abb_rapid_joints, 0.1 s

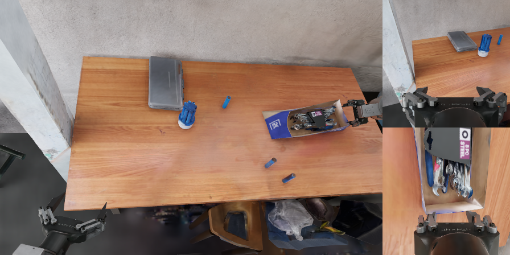R joints -158 -50 51 38 36 17 -23, 634 -620 36, 41 -14 -90, 91 14 39, 61. L joints 128 -71 -74 -136 -28 30 31, 308 335 180, 79 -23 -57, -28 -96 0, 102. Camera 150 196 859, 45 -18 -87, -8 -98 16
T_ROB_R: MoveAbsJ [-157.8,-50.0,50.6,38.4,36.1,16.6,-22.8], vmax, fine, tool0;
T_ROB_R: g_MoveTo 60.8;
T_ROB_L: MoveAbsJ [127.8,-70.8,-73.7,-136.0,-28.0,30.4,30.8], vmax, fine, tool0;
T_ROB_L: g_MoveTo 101.8;

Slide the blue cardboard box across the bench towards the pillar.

T_ROB_R: MoveAbsJ [-154.9,-53.4,48.7,43.2,37.0,14.2,-25.6], vmax, fine, tool0;
T_ROB_R: g_MoveTo 60.3;
